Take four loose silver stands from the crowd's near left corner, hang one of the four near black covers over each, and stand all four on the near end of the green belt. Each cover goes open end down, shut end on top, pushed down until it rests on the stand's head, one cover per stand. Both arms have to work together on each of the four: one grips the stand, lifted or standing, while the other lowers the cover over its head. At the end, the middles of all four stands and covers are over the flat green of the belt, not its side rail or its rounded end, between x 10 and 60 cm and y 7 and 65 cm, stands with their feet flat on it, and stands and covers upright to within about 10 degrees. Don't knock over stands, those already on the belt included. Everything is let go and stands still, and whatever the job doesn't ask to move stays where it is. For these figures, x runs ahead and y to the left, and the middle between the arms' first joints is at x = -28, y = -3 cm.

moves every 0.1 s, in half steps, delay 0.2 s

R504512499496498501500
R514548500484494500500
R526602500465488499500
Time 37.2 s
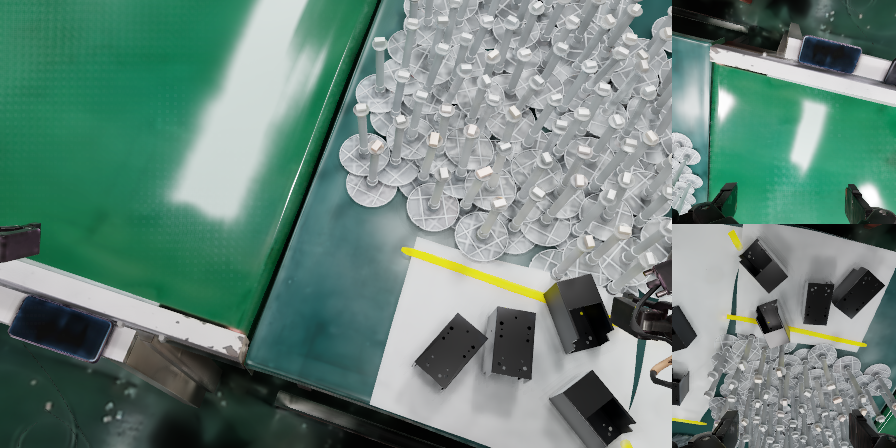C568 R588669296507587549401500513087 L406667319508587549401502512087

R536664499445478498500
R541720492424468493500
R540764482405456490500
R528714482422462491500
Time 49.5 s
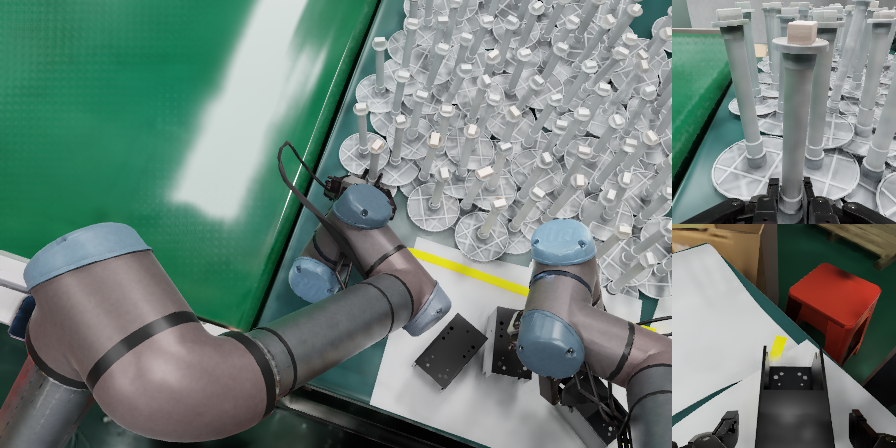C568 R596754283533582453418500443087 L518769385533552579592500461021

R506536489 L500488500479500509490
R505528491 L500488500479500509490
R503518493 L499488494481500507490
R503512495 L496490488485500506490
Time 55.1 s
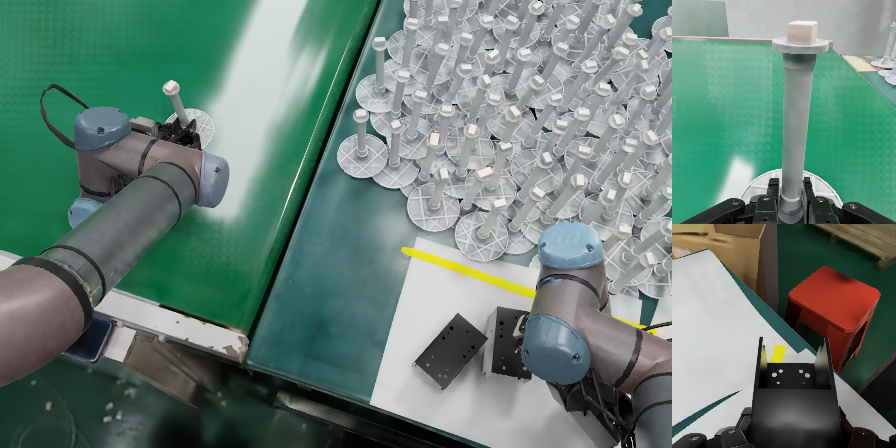C568 R598751281533582453418500443063 L431759408527550582595500469021

L490504501
L494504501
L496504501
hold
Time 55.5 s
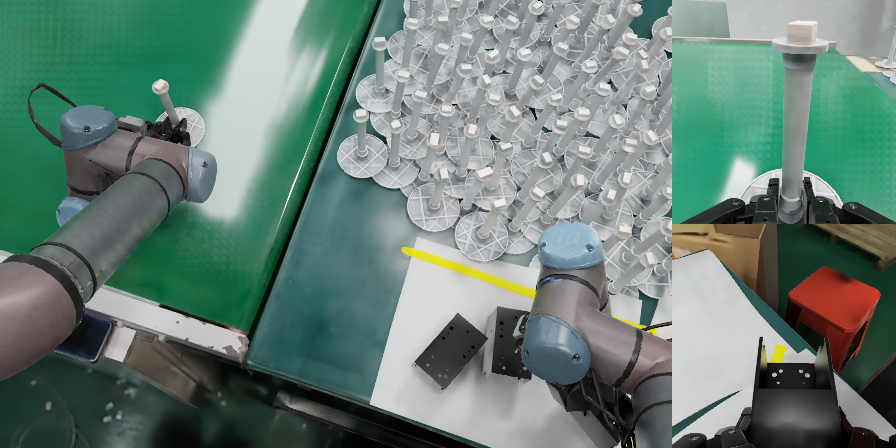C568 R598751281533582453418500443063 L427759408526550582595500469021

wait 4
R496488501502500502490
R484454498507500503490
R463406493513498506490
R439356483520498509490
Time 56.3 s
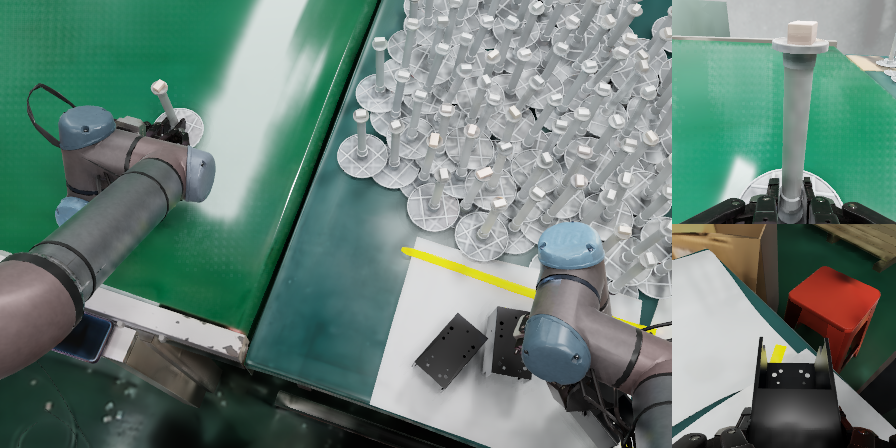C568 R598751281533582453418500443063 L427759408526550582595500469021

R416318466526496512490
R397298447528496514490
R388298428530494514490
R393320421528494514490
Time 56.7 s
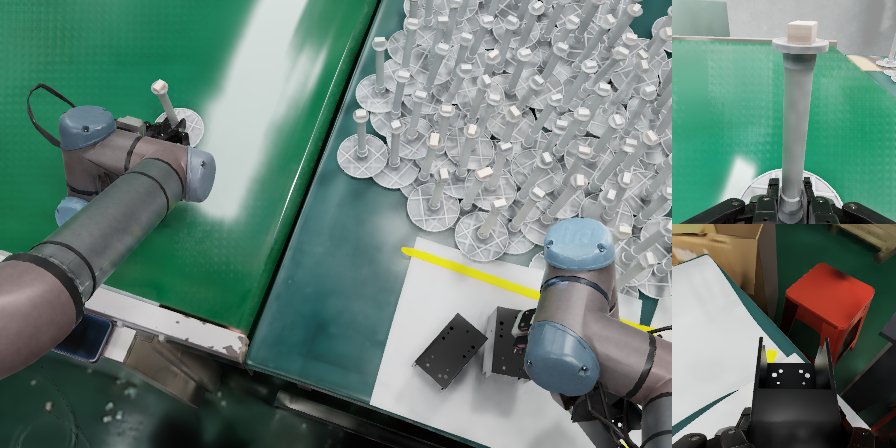C568 R591736280530586459418502443063 L427759408526550582595500469021

R412362428522496511490
R440410448515498508490
R463448467509498505490
R479474483
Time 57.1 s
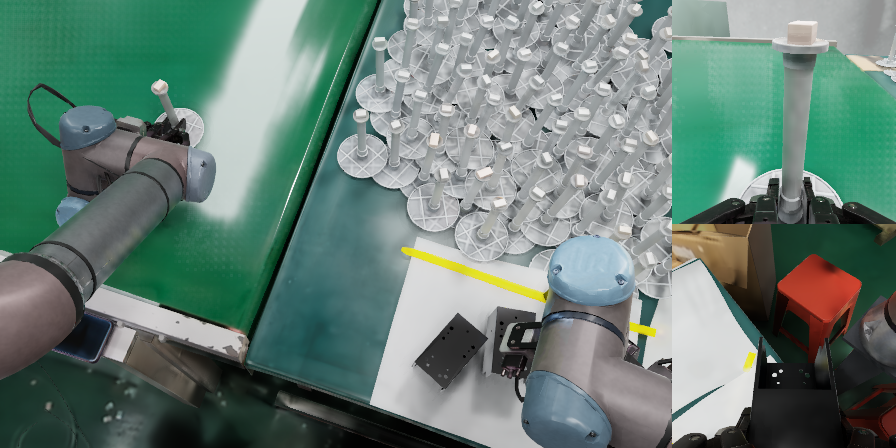C568 R579714271526592470419504441063 L427759408526550582595500469021

R489488494
R495494497
hold
hold
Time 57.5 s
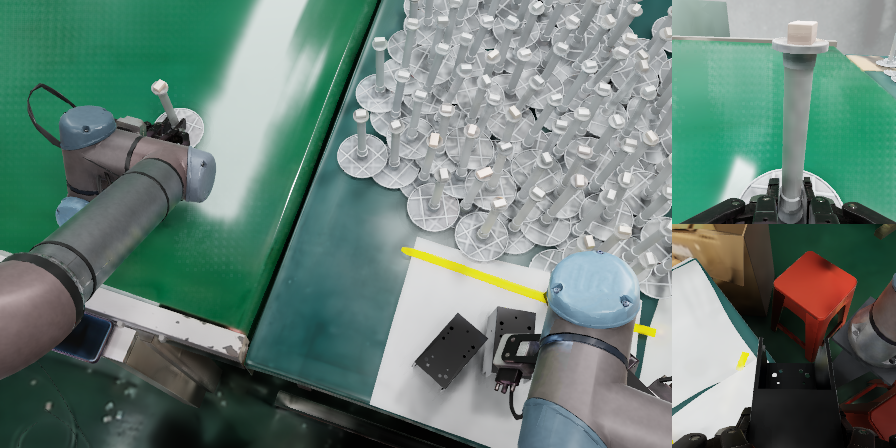C568 R576709268525593473419504441063 L427759408526550582595500469021

hold
R498500514502500502490
R489494550509498505490
R476488609518496510490
R454480679531492516490
R423472754542488524490
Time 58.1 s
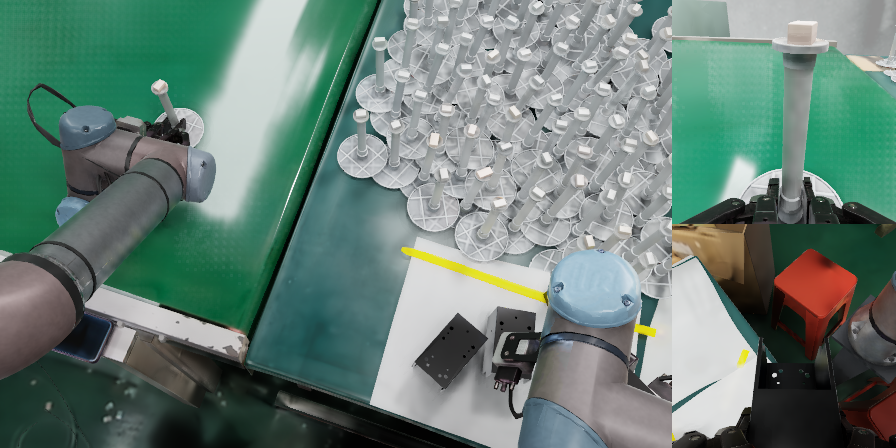C568 R575709270524593474420504441063 L427759408526550582595500469021

R431478716535490521490
R398474768543486528490
R419482702532488522490
R377476761541482530490
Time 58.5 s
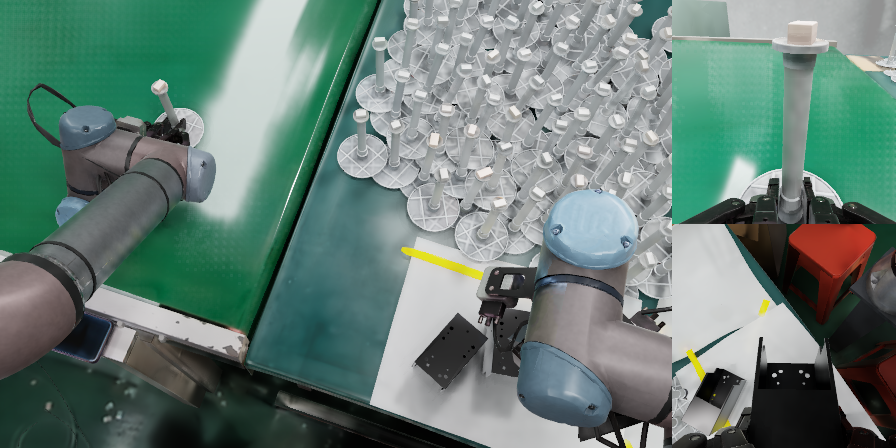C568 R568706295517598489422507438063 L427759408526550582595500469021

R400482701532486524490
R345478766541480534490
R375484705532484528490
R313482762540476539490
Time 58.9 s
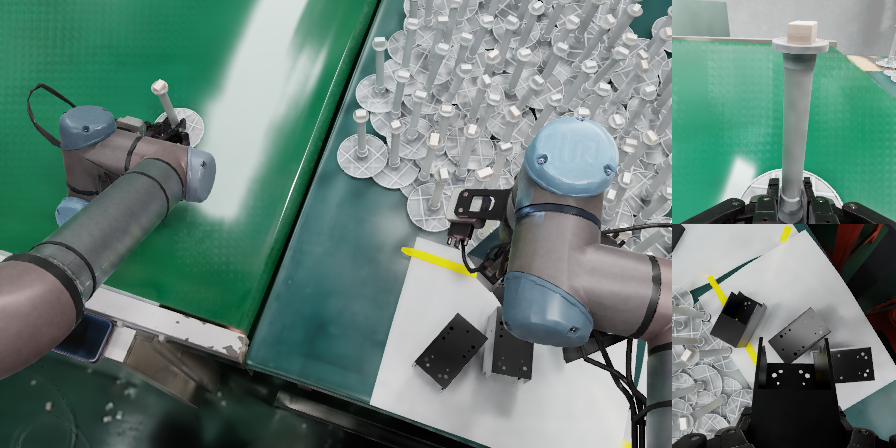C568 R556703323507600505425508435063 L427759408526550582595500469021

R348488703531480532490
R281486751539472543490
R324492690531478532490
R254492725537468543490
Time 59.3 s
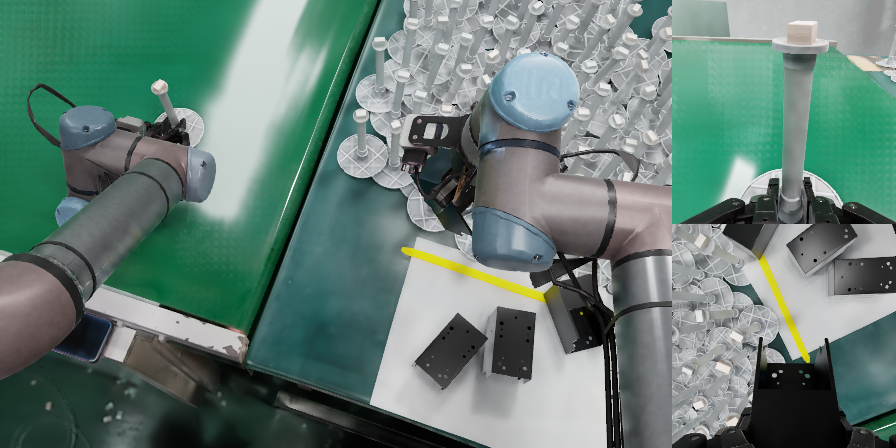C568 R538701351492598520429508430063 L427759408526550582595500469021

R306496666529474534490
R239498688535466543490
R296502637525472535490
R235506647529464542490
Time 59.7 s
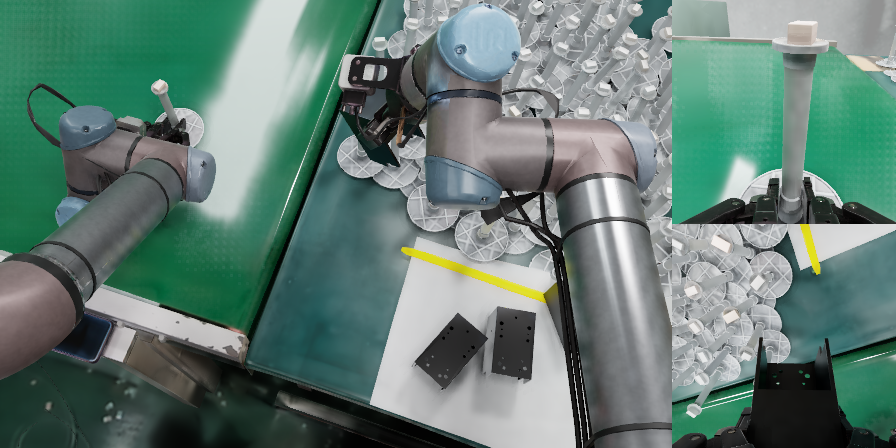C568 R512699376474591532437508423063 L427759408526550582595500469021

R295506605521472533490
R243512605526464541490
R302512572519472532490
R261516566522466537490
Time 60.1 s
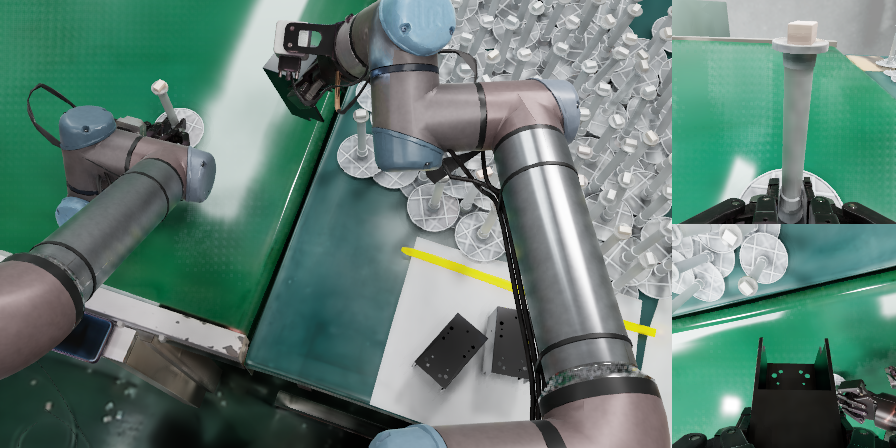C568 R484699393455582537446508416063 L427759408526550582595500469021

R243522550522462539490
R291520535517468532490
R291524519517468532490
R317524505514470528490
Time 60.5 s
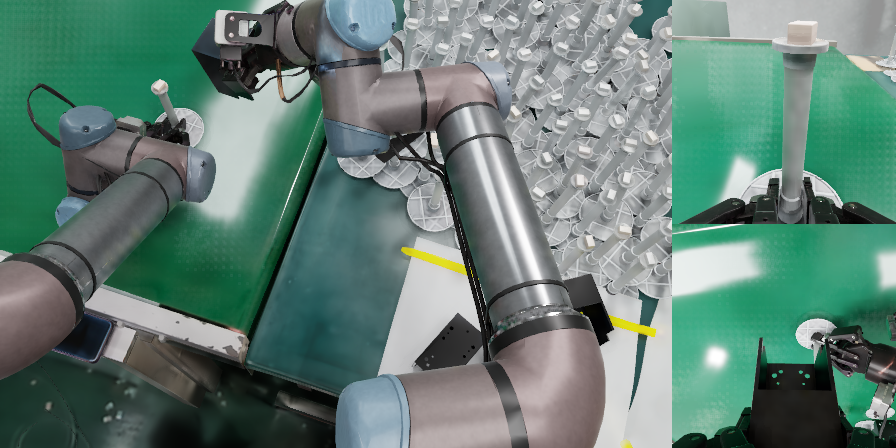C568 R457700402439570537457509410063 L427759408526550582595500469021

R352522498511476523490
R396518497506482515490
R437514497503490510490
R467510499501494506490
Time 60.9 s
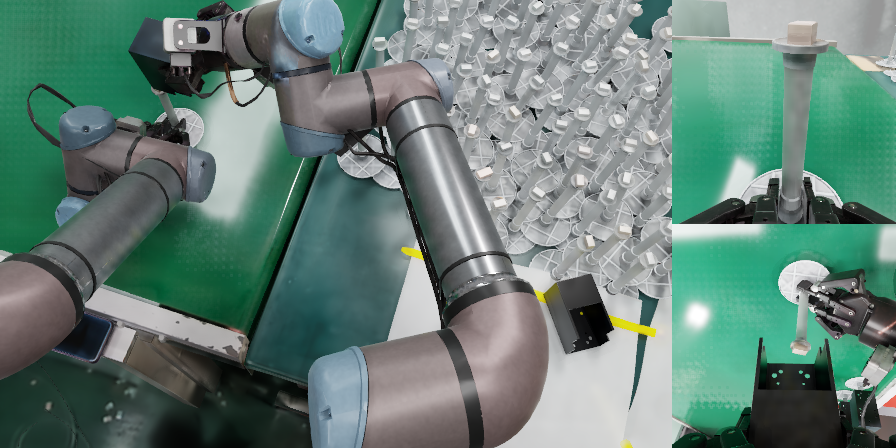C568 R434702403427560532467510406063 L427759408526550582595500469021

R484508500
R494506499
R496506501
R498506500
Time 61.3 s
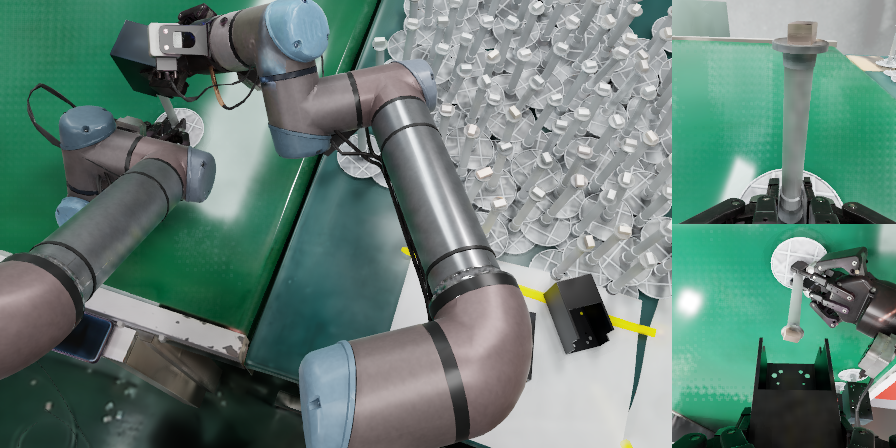C568 R428703403424557530470510405063 L427759408526550582595500469021

R500504500
hold
hold
hold
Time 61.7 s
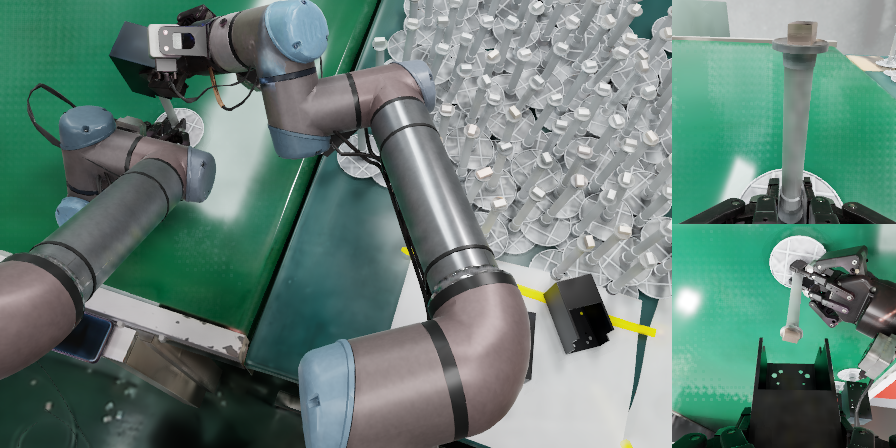C568 R428704403423557530470510405063 L427759408526550582595500469021

R502504500 L500502500
R500508500 L500504500
R500516502 L500510500
R500522502 L500514500
R500532502 L500520500
R498538502 L500522500
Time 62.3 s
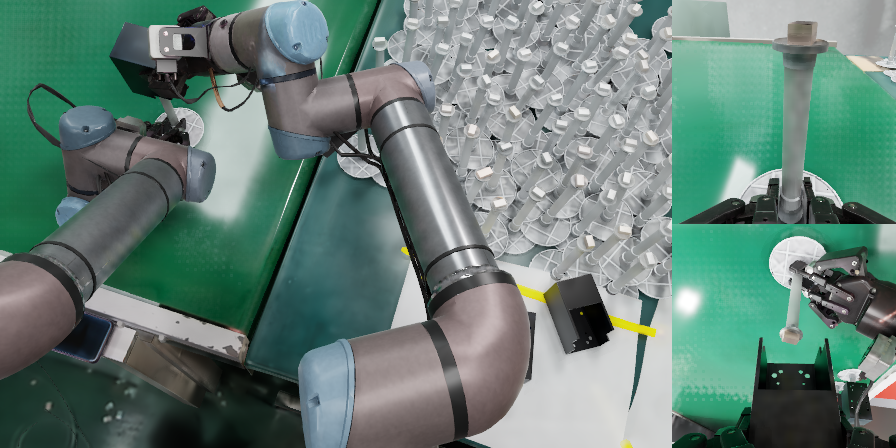C568 R428705403423557530470510405063 L427759408526550582595500469021

R501540504 L500522500
R501544504 L500520500
R501544504 L500516500
R501546506 L500514500
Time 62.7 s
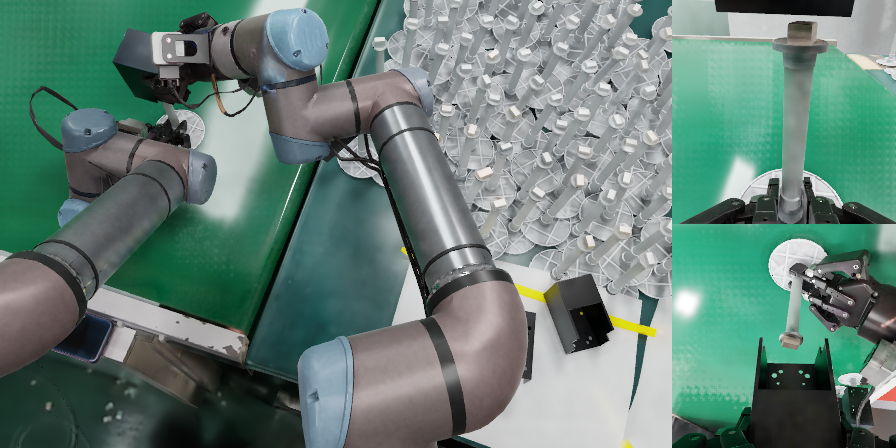C568 R428709403423557530470510405063 L427761409526550582595500469021

R501546506 L500512498
R503546506 L500512498
R503546506 L500510498
R503546508 L500508500
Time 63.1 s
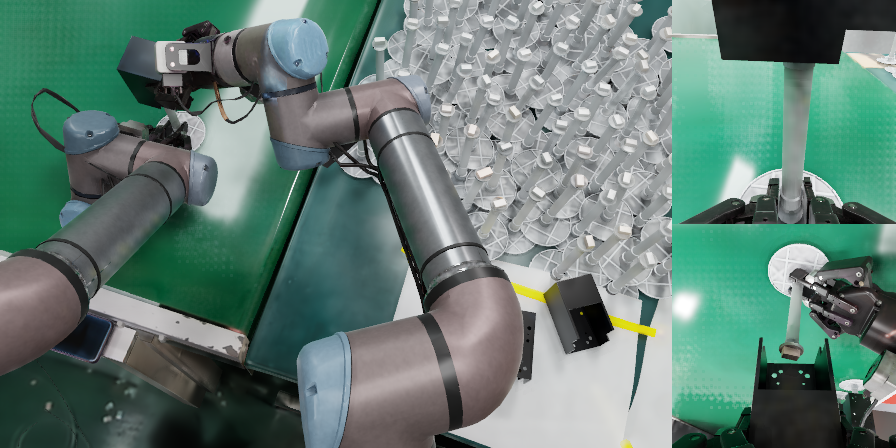C568 R428714404423557530470510405063 L427762409526550582595500469021

R503546508 L500506500
R503546508 L500506498
R503546506 L500506498
R503546506 L500506498
